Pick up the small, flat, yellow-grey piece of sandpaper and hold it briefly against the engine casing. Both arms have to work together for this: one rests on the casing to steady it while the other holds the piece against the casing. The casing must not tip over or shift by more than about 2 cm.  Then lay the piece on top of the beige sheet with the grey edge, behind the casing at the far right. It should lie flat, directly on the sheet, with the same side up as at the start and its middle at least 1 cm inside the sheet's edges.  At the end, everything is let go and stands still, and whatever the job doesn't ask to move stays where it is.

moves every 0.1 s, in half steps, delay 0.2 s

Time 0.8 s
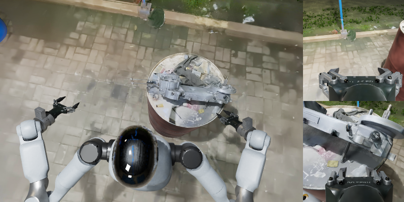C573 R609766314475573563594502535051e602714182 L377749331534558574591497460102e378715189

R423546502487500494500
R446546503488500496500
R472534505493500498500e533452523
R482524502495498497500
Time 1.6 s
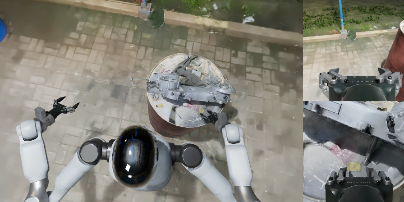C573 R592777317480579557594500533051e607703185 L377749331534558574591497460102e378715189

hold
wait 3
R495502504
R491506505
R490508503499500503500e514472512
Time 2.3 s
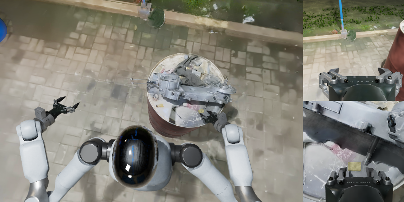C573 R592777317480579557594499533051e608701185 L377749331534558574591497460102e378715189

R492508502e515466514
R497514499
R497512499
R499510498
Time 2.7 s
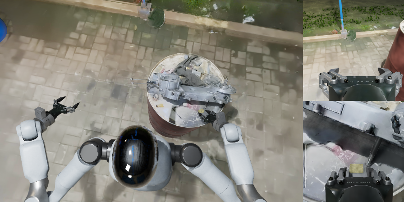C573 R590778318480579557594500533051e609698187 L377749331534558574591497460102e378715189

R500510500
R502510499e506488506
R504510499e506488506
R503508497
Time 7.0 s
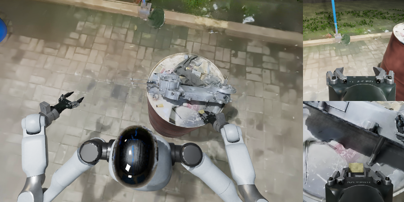C573 R589776316477579556592499540038e609695187 L390747341543554572587494452075e369710198

R504448494503488495490e488506489 L615480570504522492485e437460592
R503448497503486497490e494510494 L615480563502520493478
R505444503503486497490 L617474561502520493485
R508446504503486495490 L619470556503518495478
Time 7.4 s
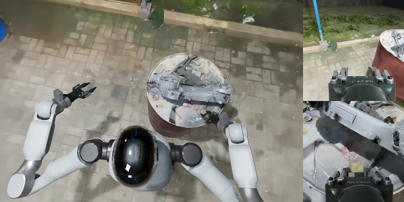C573 R589766314472579554587497549038e607694185 L414742356557549567579491439050e357705216

R506446506503486495490 L619468554501516497485e465468619
R504448511503486497490 L620466545499516498478e474464620
R502450514503486497490e519512521 L622464540499518498485
R501452521503484495490e526516529 L621462530498516501481
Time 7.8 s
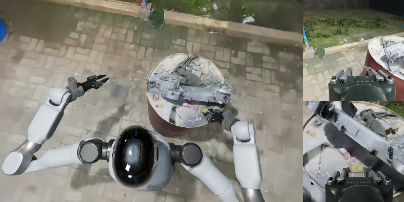C573 R589755315469579553582494557038e609694186 L438735367566546560571489430026e350701240

R500450527504482494490 L620458526497512503488
R502452533505482496490 L626454511496512508487
R503456535503482497490 L628456498497512509495
R504466537501482496490 L627460477496512514500
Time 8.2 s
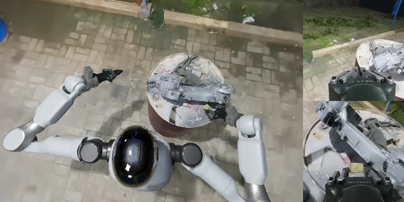C573 R588746319464579550574491567038e614696193 L463728372570549552564488425000e350695265

R503474541503482495490 L624470461493512517500
R502488539501482497490e536516558 L623476445492510520500
R500498534501484497490e530518553 L614488437491508524500
R497502528502488499490 L611504428492508526500
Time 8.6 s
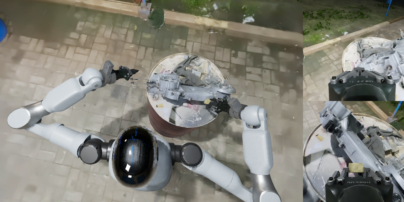C573 R588741326460580545564489576038e621696203 L489721365567559544561489421000e359681289

R496504520500490500490 L607514429492506526500
R498506513 L594532440492504526500e619376562
R499506509499498498490 L581542459493500523500e626382545
R501504504 L555544488496498520500
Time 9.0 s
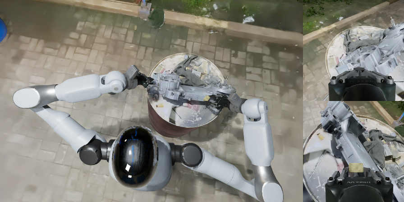C573 R587742330457580543558488581038e625697210 L511725350558574535558493419000e378661306

L542544501495498518500
Re501512504 L528530510497498511500e568462516
Re501512504 L520518508498498507500e549466503
R497498503 L505504509
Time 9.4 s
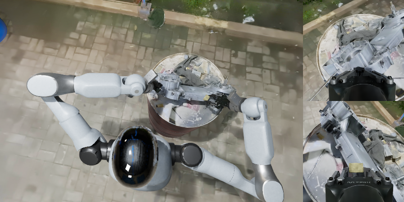C573 R588743331458580542558487581038e625697211 L521734348548581533559498419000e397647312

R498498501 L503500503
hold
hold
hold
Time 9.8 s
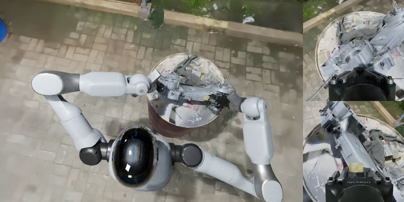C573 R588742331458580542558487581038e625699211 L521734348546582534560499420000e401644313

R499502503 L501504504
R499506503 L501506504
R497508503 L501508504e508492498
R497508503 L503510501e508492499
R495508504 L503508503
R494508502 L503508501
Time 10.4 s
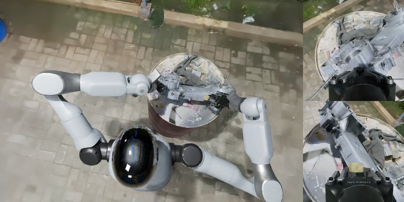C573 R588743331458580543558487581038e625699211 L522736349546582534560499420000e402643313

R494510502 L503510501
R496510501 L501508502
R496510501 L498506501
R496508501 L497506499
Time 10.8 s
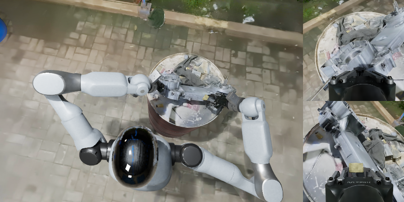C573 R587744332458580543558487581038e626699212 L522735349547582534560499420000e403643313

R497508499 L497504499
R497506499 L497504499
R497504499 L498504501
R497506499 L498504501
R497504499 L498504501
R497504499 L498504501
R499504498 L498504501
R499504498 L498504501
R497504499 L497504499
R497504499 L497504499
R497504499 L498504501
R497506499 L498504501
R497506499 L497504499
R499504498 L497502499
R499504498 L496502499
R499488498499496504490 L496502499
R500472500500496506490 L498502501
R505444522505496509490 L492486496502498499500
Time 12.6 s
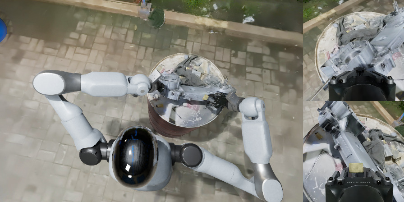C573 R586744331457580542557488582038e626699213 L522736349546582534560499420000e402642312

R503426541506496513490 L487470492503498497500e485474467
R512442580504498511490 L464444487508494491500e451472440
R518468612499500509490 L443432485509492489500
R525506622496500506490 L409426479511490488514
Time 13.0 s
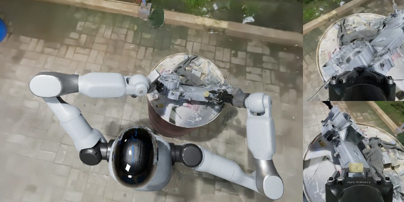C573 R587733339450576542555491583038e629698222 L519730348548580537562499422000e396641306

R533532622497502503490 L387426476513488487510
R539550618494504502490 L391436477513490489521e378544384
R538554616494504502490 L404450477510492491514e399552392
R538556616496504499490 L423462483508494491523
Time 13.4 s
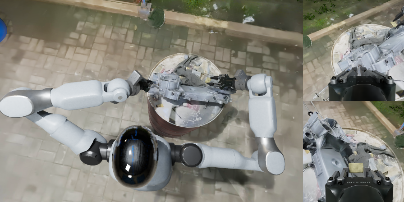C573 R592737363448575540555494583038e632697245 L499714346551572548569500427013e375646288

R539560613496504499490 L437468489506494494517
R537562612496504499490e478482612 L459480490505496496524e467532450
R540566611495506497490e468480616 L477486493503498497517e481512460
R545570605494506496490 L490496495502500499520
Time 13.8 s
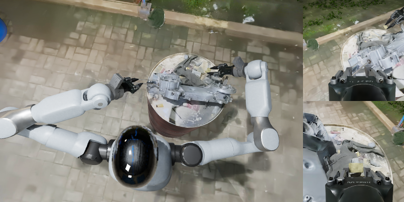C573 R597749386448576538556497583038e630697268 L485707344552567553572500430040e362655274

R540574603495506497490 L497498499502500499512
R534584579493504498490 L501500497500500500507
R529582562494504500490 Le506480479
R524570543e450514573 Le508476474
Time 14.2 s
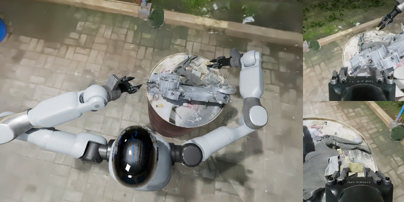C573 R603764405450579536557498582038e621697290 L484707343552566554572500431059e361655270

R519560527e457510556
R521542514496502495490
R514524510
R506510506 Le506484481
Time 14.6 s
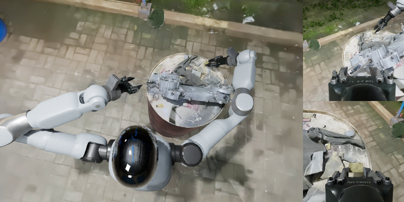C573 R606775411450579535558500582038e613700302 L484707343551567554572500431059e362652267

R504504501 Le506484481
hold
hold
hold
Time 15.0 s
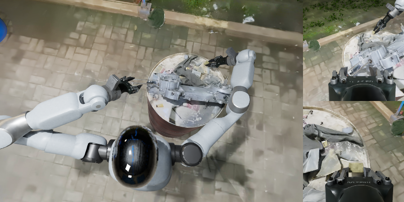C573 R606777412451580535558500582038e611701305 L484707343552567554572500431059e363650266

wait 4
R501506502
R503510501
R503512501501502502490
R501512502
R501512502
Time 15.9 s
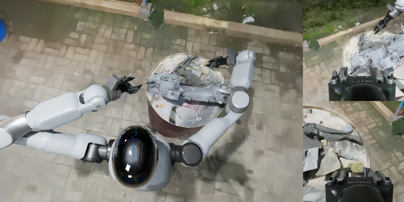C573 R607778412451580535559501581038e611702305 L484707343552567554572500431059e363650266

R501508502e497490503
R499506503e497488505
R506508498
R503502501
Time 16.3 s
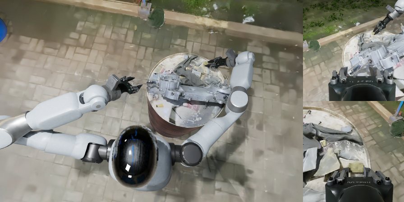C573 R607780412450579535559501581038e610702305 L484707343552567554572500431059e363650266

hold
hold
hold
R501498502502500499514
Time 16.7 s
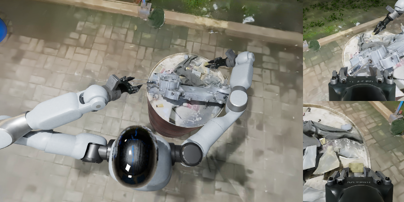C573 R607781412450579535559501581038e610702305 L484707343552567554572500431059e363650266

R501498502502500499510
R499494498500498500508
R503492501
R506474500
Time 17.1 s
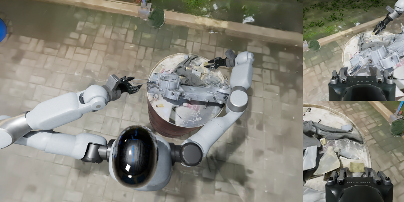C573 R607780412450579535559501581047e610701305 L484707343552567554572500431059e363650266

R505458496e511466490
R517432482500500500512e528448470
R531422465499500498512
R543414450502502499522
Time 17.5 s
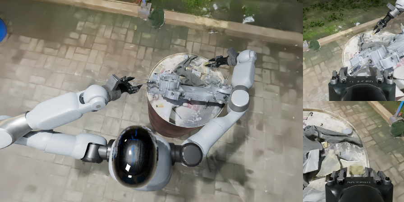C573 R608773411450579535558501581050e613696302 L484707343552567554572500431059e363650266

R544416441502500499516
R526450462500498500510
R505482490
R496502499
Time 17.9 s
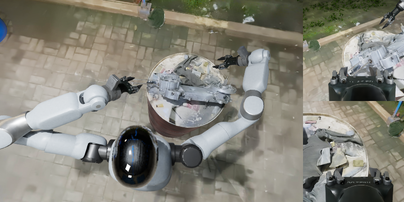C573 R616758402451579536559500581072e619689294 L484707343552567554572500431059e363650266

hold
hold
hold
hold
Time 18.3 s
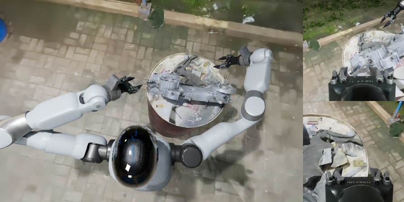C573 R616758402451579536559500581072e619688293 L484707343552567554572500431059e363650266

hold
hold
hold
hold
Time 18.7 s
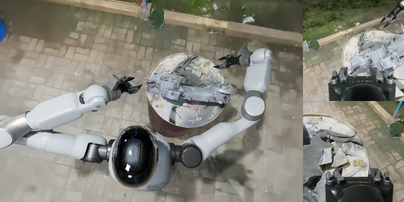C573 R616758402451579536558500581072e619688293 L484707343552567554572500431059e363650266

hold
hold
hold
hold
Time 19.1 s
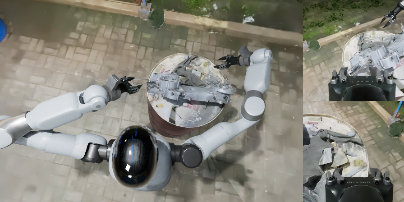C573 R616758402451579536558500581072e619688293 L484707343552567554572500431059e363650266

hold
hold
hold
hold
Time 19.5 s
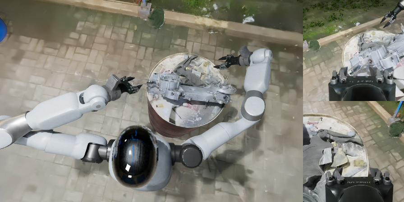C573 R616758402451579536558500581072e619688293 L484707343552567554572500431059e363650266

done
